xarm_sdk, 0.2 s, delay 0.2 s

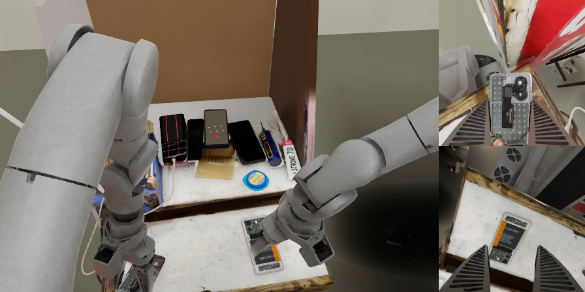R 388 -73 96, 27 16 -95, -51 86 0, 83. L 328 252 25, -22 10 -97, 41 91 0, 69. Camera -64 49 906, 69 -2 -73, -5 -100 -2
right.set_servo_cartesian([388.0, -73.4, 96.1, -180.0, 18.2, -149.6])
right.set_gripper_position(589)
left.set_servo_cartesian([328.0, 251.5, 25.2, 179.8, -14.0, 156.1])
left.set_gripper_position(488)

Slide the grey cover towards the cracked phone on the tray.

right.set_servo_cartesian([388.2, -73.3, 96.1, -180.0, 18.1, -149.6])
right.set_gripper_position(597)
left.set_servo_cartesian([336.2, 237.7, 26.6, 179.9, -14.0, 158.7])
left.set_gripper_position(460)
